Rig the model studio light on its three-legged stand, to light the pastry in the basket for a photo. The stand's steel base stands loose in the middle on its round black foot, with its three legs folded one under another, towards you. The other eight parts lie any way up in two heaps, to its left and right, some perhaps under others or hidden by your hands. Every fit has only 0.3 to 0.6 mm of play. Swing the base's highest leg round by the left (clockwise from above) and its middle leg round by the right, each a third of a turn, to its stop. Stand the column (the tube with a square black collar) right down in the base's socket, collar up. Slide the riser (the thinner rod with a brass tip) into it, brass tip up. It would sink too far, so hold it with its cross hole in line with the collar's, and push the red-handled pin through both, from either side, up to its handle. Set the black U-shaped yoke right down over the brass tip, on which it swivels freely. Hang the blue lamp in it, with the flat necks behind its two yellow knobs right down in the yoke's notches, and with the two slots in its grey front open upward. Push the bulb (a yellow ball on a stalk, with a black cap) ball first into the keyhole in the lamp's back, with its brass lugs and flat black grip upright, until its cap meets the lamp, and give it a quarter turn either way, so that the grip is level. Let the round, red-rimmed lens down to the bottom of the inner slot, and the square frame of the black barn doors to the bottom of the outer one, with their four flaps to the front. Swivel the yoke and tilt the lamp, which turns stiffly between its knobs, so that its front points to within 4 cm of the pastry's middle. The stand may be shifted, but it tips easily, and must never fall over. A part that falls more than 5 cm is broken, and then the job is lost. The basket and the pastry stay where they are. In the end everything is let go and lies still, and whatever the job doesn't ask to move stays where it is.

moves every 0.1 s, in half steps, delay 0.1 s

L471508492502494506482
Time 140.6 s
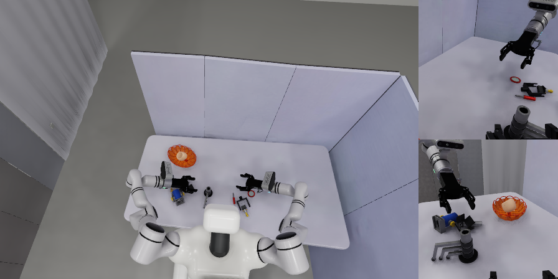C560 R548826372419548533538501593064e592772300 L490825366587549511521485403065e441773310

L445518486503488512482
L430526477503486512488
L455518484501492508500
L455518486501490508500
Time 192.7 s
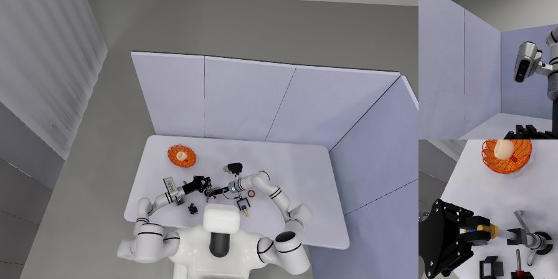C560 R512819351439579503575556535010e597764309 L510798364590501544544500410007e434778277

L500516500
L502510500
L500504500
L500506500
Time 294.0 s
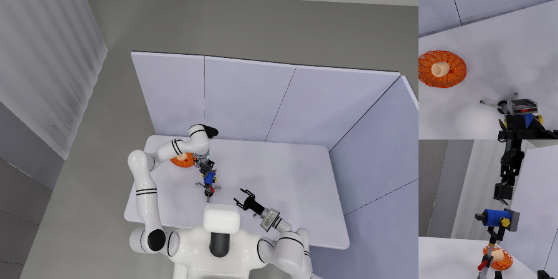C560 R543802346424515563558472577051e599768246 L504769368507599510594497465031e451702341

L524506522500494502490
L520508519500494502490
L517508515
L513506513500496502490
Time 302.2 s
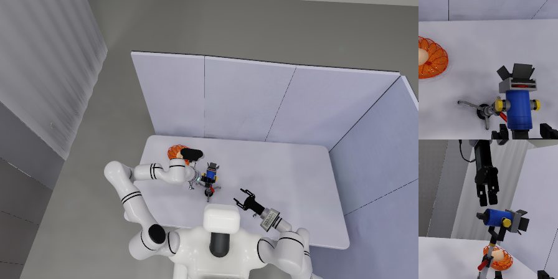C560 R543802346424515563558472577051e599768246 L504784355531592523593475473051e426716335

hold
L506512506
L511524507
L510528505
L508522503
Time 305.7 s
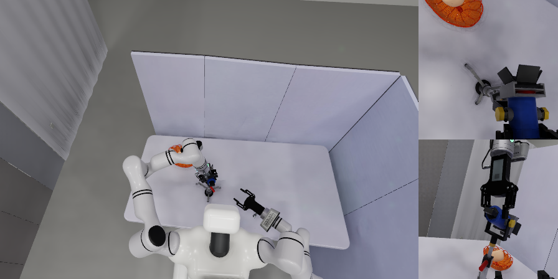C560 R543802346424515563558472577051e599768246 L510790358526597500591476533040e440720341

L504496500483476493490
L504496500483476493490
L502498502483478493490e500518500
L502498504483478493490e498520498
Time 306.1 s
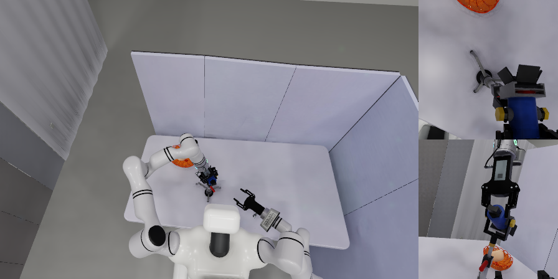C560 R543802346424515563558472577051e599768246 L511789359531595493583477550040e440721341

L502498504483476491490
L502498502483476491490
L502498504485476491490
L502498504485476489490
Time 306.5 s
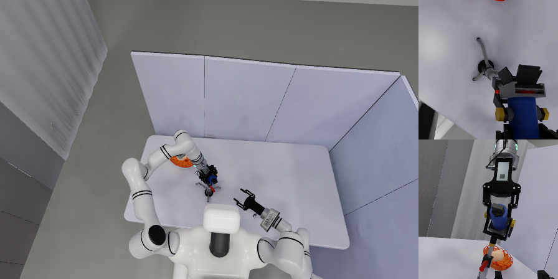C560 R543802346424515563558472577051e599768246 L512788359538592488572479566040e439724340

L498498504491486493490
L496500504
hold
hold
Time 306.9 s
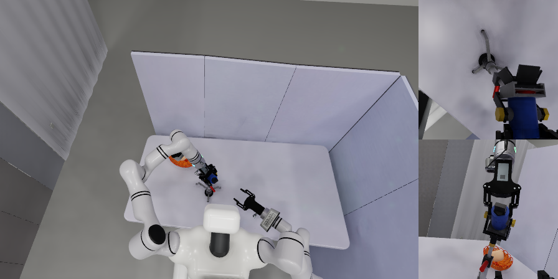C560 R543802346424515563558472577051e599768246 L512788359542589486566480572040e437726340

L498500502500500502514
L498500502500500502513
L500498500500500500510
hold
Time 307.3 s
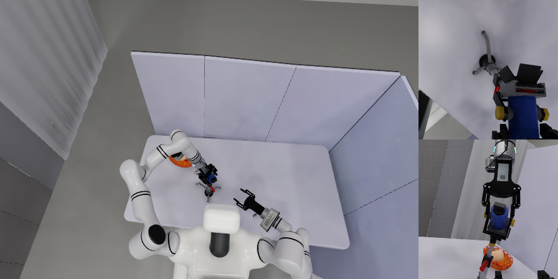C560 R543802346424515563558472577051e599768246 L512788360542590486566480573051e437725340

L490476503
L481454508
L475442512
L475442510
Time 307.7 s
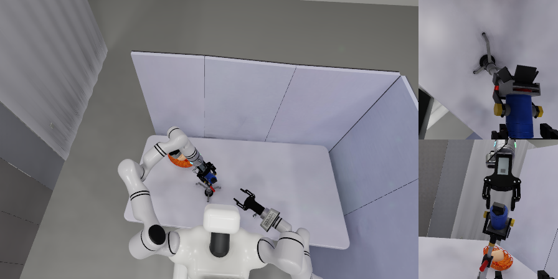C560 R543802346424515563558472577051e599768246 L509783360542590486566480573051e436723340

L484464505
L496488502
hold
hold
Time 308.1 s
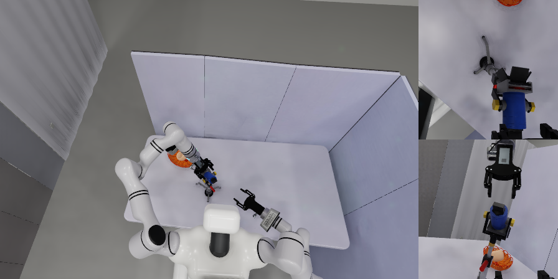C560 R543802346424515563558472577051e599768246 L507777361542590486566480573051e435719339

hold
hold
hold
hold
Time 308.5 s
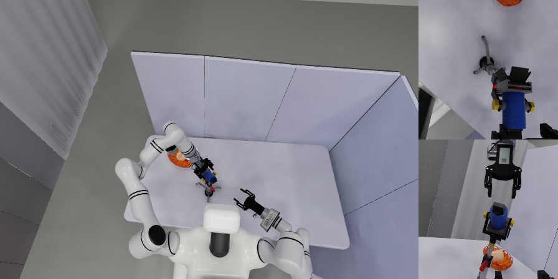C560 R543802346424515563558472577051e599768246 L507777361542590486566480573051e435719339

hold
hold
hold
hold
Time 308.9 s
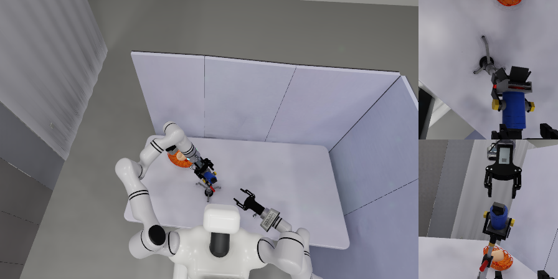C560 R543802346424515563558472577051e599768246 L507777361542590486566480573051e435719339

hold
hold
hold
hold
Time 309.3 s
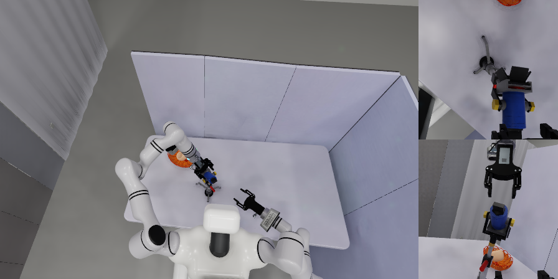C560 R543802346424515563558472577051e599768246 L507777361542590486566480573051e435719339

done
